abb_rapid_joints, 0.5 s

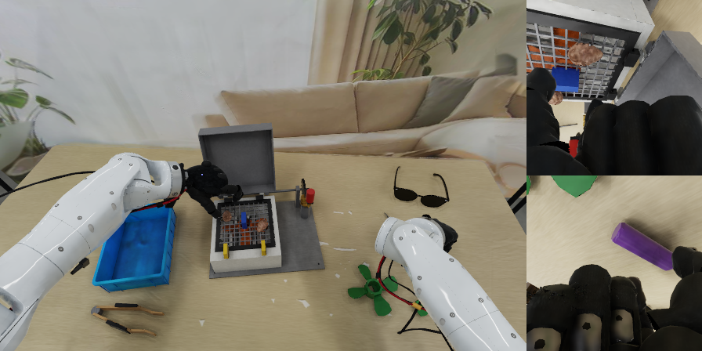R joints -81 -58 69 -89 -84 59 53, 463 -379 45, 29 8 -95, -28 96 0, 39, tips -23 -106 223, -16 -164 199, -1 -115 125, 6 -114 112, 16 -123 108. L joints 50 -59 -45 -68 59 -43 -12, 525 114 135, -27 -32 -91, 76 -65 0, 45, tips -19 117 210, -2 170 198, 0 121 121, 2 119 99, 18 123 95. Camera 87 -23 721, 68 5 -74, 1 -100 -5
T_ROB_R: MoveAbsJ [-81.5,-58.4,68.7,-89.2,-84.2,58.5,53.2], vmax, fine, tool0;
T_ROB_R: g_MoveTo 38.6;
T_ROB_R: Set_thumb [-22.7,-105.7,223.3];
T_ROB_R: Set_index [-16.1,-164.5,198.9];
T_ROB_R: Set_middle [-1.3,-115.2,124.8];
T_ROB_R: Set_ring [6.1,-114.2,111.6];
T_ROB_R: Set_little [15.5,-123.2,108.5];
T_ROB_L: MoveAbsJ [50.1,-58.7,-45.4,-67.7,58.5,-43.1,-11.6], vmax, fine, tool0;
T_ROB_L: g_MoveTo 45.2;
T_ROB_L: Set_thumb [-18.7,117.4,210.0];
T_ROB_L: Set_index [-2.1,169.8,197.8];
T_ROB_L: Set_middle [-0.2,121.4,120.8];
T_ROB_L: Set_ring [1.9,118.6,98.9];
T_ROB_L: Set_little [18.5,122.5,95.4];

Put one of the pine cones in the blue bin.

T_ROB_R: MoveAbsJ [-81.5,-58.4,68.7,-89.2,-84.3,58.5,53.2], vmax, fine, tool0;
T_ROB_R: g_MoveTo 42.4;
T_ROB_R: Set_thumb [-22.5,-105.8,223.3];
T_ROB_R: Set_index [-16.1,-164.4,198.9];
T_ROB_L: MoveAbsJ [50.5,-62.5,-42.6,-58.4,66.3,-42.5,-1.5], vmax, fine, tool0;
T_ROB_L: g_MoveTo 44.2;
T_ROB_L: Set_thumb [-18.0,117.9,210.0];
T_ROB_L: Set_index [-2.0,169.6,197.8];
